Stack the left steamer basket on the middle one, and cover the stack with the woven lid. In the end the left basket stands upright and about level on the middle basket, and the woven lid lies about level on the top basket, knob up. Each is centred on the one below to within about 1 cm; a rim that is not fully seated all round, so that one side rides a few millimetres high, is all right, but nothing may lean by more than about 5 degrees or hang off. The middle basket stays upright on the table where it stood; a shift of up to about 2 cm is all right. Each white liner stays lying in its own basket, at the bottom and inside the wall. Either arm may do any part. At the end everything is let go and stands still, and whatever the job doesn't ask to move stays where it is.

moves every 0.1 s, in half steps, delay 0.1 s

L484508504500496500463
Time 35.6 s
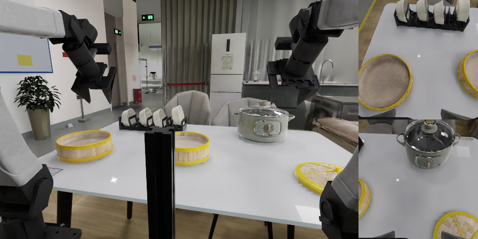C514 R581521396509568572599501487074 L429526413509571570599500487073

L467514508500490500463
L430534517498480498476
L400556521494472499500
L378584526490466499508
L375604529486466498500
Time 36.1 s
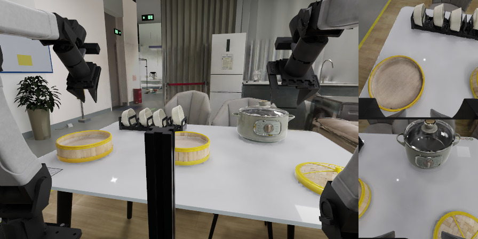C514 R581521396509568572599501487074 L416526416499569573600500502038

L375616533485466496500
L374620535487464496500
L383616534489466495500
L393612532492468497500
L415602526494474497500
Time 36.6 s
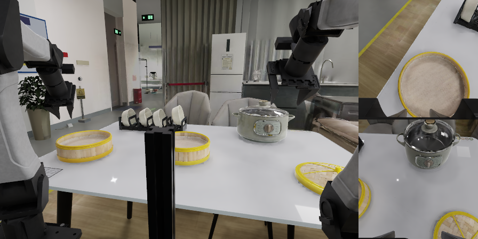C514 R581521396509568572599501487074 L389543422481573566596500528037

L430594517494478497500
L455574508496484497500
L470560502496490497500
L485550496494492497500
L493546491491494495500
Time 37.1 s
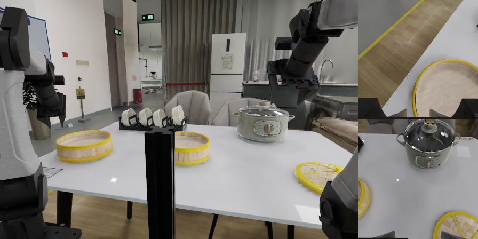C514 R581521396509568572599501487074 L378551426475572565593500536037

L498550488489496493500
L500550486487496494500
L500550484487496494500
L500550484487496494500
L500544484489496493500
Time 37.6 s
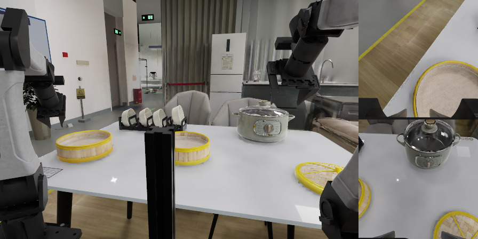C514 R581521396509568572599501487074 L377553427475572565593500537037

L500530488493496495500
L501512494
hold
hold
hold
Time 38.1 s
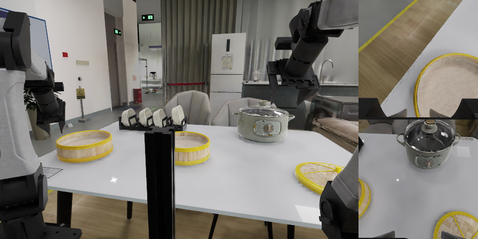C514 R581521396509568572599501487074 L378558425476575561592498538037

L497502504498500500500
L493508509
L486520518494498499500
L479528525494498499500
L474530532496498499500
L473522536498498502500
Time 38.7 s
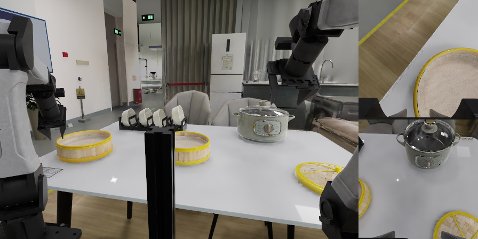C514 R581521396509568572599501487074 L377565425478579556592498539037

L476512533504498503500
L482508531507500505500
L485500526509500505490
L487502520509500505490
L490502513504500503500
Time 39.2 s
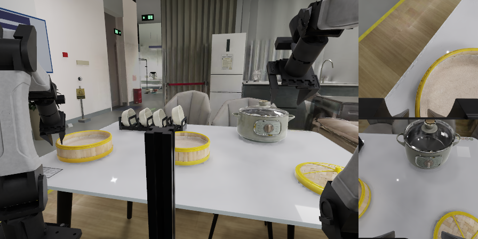C514 R581521396509568572599501487074 L375570428477580556592498540026

L493504507
L494504503
L496504503
L496502503
L496502503
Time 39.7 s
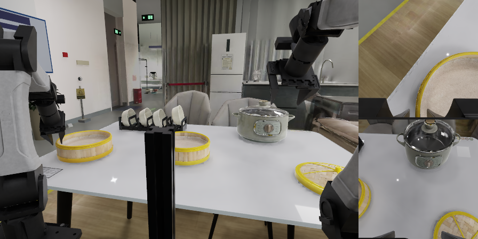C514 R581521396509568572599501487074 L374570429477579557592498540027

hold
L496498503
L498496502
L498496502
L498496502
L498496502
L498496502
R511510494500504500460 L498496502502500502472
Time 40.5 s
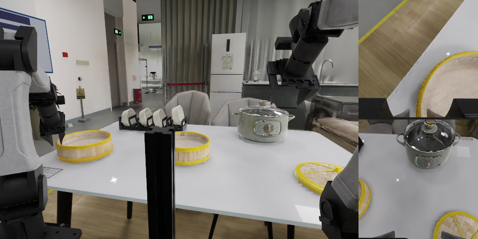C514 R581521396509568572599501487074 L374571429477579556592499540027

R522520487502508500460 L498496502502500502472
R549544471504518497474 L500496502502500502486
R573570456504526497495 L502496502500500500492
R590592450503534496510 L502496502500500500492
R597598453505536495500 L502496500500500500492
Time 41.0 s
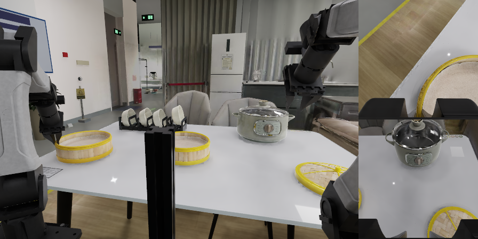C514 R588526391516566573597501477034 L374571429476579556592499540007

R597600457509536493500 L502480502
R598598461511536492500 L502464502
R590594466513534490500 L514424502500506500492
R583590471513532490500 L523384505502510500492
R566576481511524490500 L566358513506522497492
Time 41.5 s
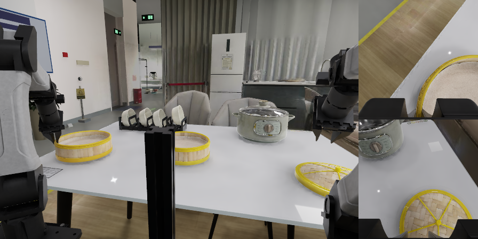C514 R606547380535564568588501453033 L373569428476580554592500540007

R557562486511520490500 L611346517510534497492
R540540495509512491500 L664366517508544497492
R530532496505506493500 L691392513505548493492
R518526496 L697424510503548492492
R509526495 L691442507501544490492
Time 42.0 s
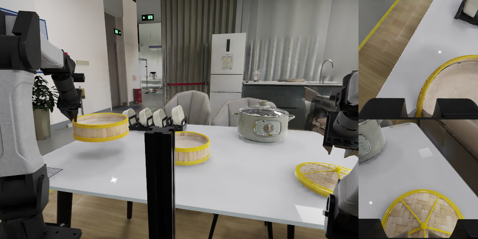C514 R615555378545558568583501444033 L395549435487579561598502519007

R501530492494500501500 L687450507503540490492
R499536490492500503500 L685448512507538489492
R496538488490500503500 L686456518507538489492
R496538486490500503500 L683468522505536489492
R496534488491500505500 L679484523501534490492
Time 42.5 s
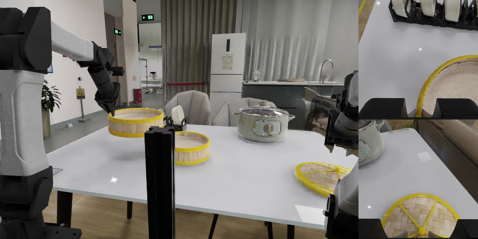C514 R616555378546556569583501444033 L433543439508578562599500487007

R499522492492500503500 L676494519499534490492
R501508496 L663500515499530490492
R500504498 L649498512501528490492
R500502498 L618500510501520490492
L598500509501514490492
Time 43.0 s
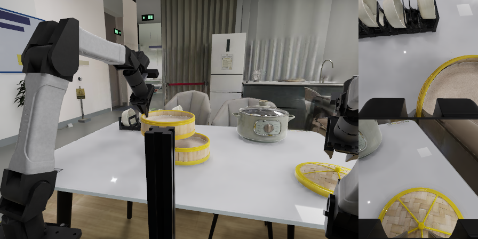C514 R615558377545559567583500444033 L466546444523578558593499463007

L568494507503506490492
L549488506503502490492
L533478506505500489492
L527474508505498489492
L525472507505498489492
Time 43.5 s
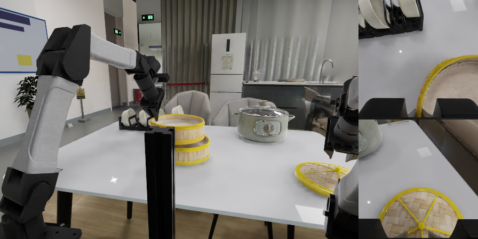C514 R615558377545559567583500444033 L474549444526579555591499458007

L525474507505498489492
L525476505505500489492
L525476503505500489492
L523478503505500489492
L519484504503500492492
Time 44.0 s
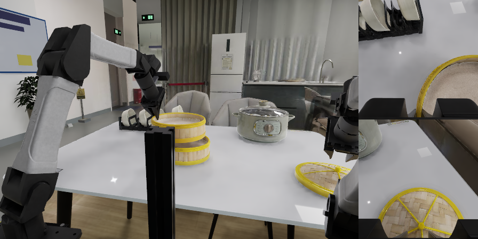C514 R615558377545559567583500444033 L475548444527578556591498459007

L512488502503500494492
L508490503
L504496501
L504496499
hold
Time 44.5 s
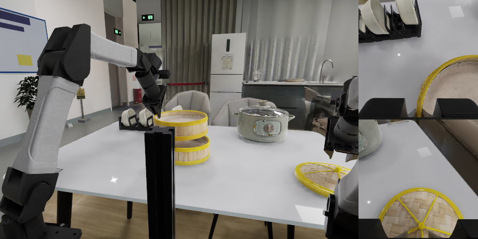C514 R615558377545559567583500444033 L476546445528577557592496460007

hold
hold
hold
hold
R504504501 L500502500
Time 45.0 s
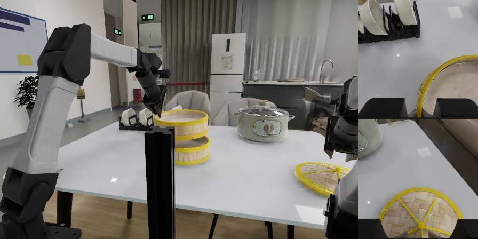C514 R615558377545559567583500444033 L477546445529577557591496459007

R506508503498502502500 L502506502498502502492
R515516510496502503500 L509512507499504504492
R522518517498504502500 L513518510499506504492
R527516521500504500500 L516528514497506506492
R530506528506504497500 L516538516497506506492
R528496531511502492500 L512542515497506508492
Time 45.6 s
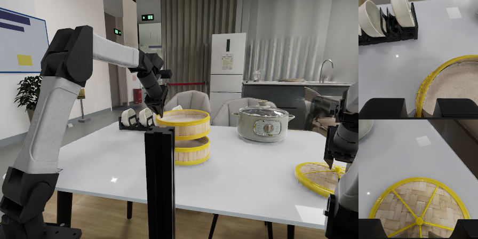C514 R616567376542567561582500443033 L479547446530576557591495458007

R526492531513502490500 L506538511497506506492
R522488527515502490495 L503528510499506506492
R517490522513502492495 L499520508501504506492
R514490516511500492500 L499516506501504504492
R511492511507500495500 L499518506501504506492
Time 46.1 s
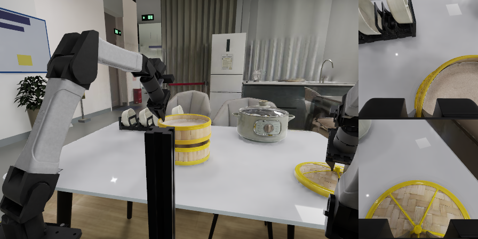C514 R618569379543565562582500443026 L481551447530577556590496457007

R510492511507500495500 L497518504499504506492
R509492509507500495500 L496520503499504506492
R507492509505500495500 L496520501499504506492
R507492509505500495500 L496520501499502506492
R507492509 L496518501
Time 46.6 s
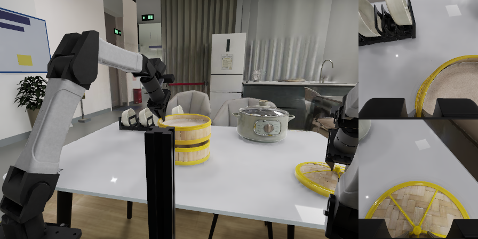C514 R619569379544564563582500442028 L481551448530577556590497456007

R505492507 L496516499
R503494506 L496512497
R502498502 L496506497
R500500500 L496504497
L496504497
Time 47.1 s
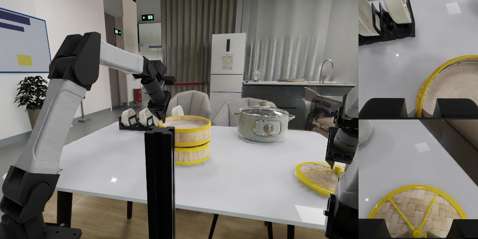C514 R620568380545562564582500442028 L481552448530578555589497455007

L496504499
hold
hold
hold
hold
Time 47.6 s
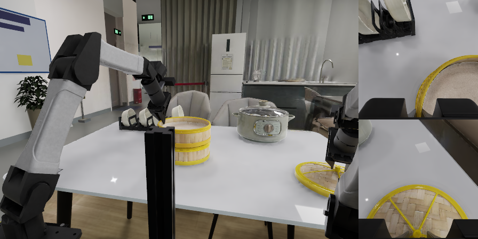C514 R620568380545562564582500443028 L481553448529578555590498456007

hold
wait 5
R500500500500500502473 L500498500
R500500500500500502473 L500500500
R500498500500502500487 L500504500
R500498500500500500491 L500506500
